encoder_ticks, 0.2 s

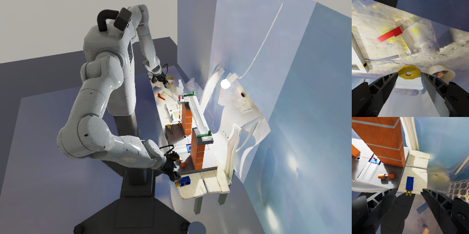R joints -71 -2 10 -118 70 3 -17, 270 -305 131, 51 21 -84, 39 -92 1, 60. L joints -12 -7 90 -99 63 21 -16, 198 509 69, 39 23 -89, -45 89 4, 54. Camera 272 -894 1058, -1 73 -69, 100 1 0
1246,2030,2158,711,2844,2079,1859,60,1907,1965,3073,927,2761,2282,1866,54

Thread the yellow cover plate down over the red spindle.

1246,2030,2158,711,2844,2079,1859,60,1707,1929,3251,856,2744,2270,1822,13
